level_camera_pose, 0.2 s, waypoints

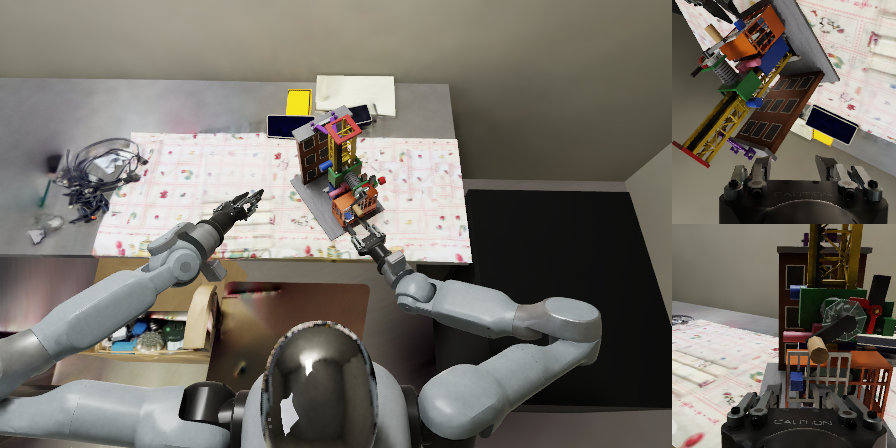R 44 1114 534, -51 24 82, 85 0 53, 35. L -208 917 517, 38 45 81, -85 51 12, 50. Camera 1221, 0 90 43, 100 0 0
R511778383449524582585500553035 L448729379538545581415551512050

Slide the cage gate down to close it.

R510779385448524582585499553035
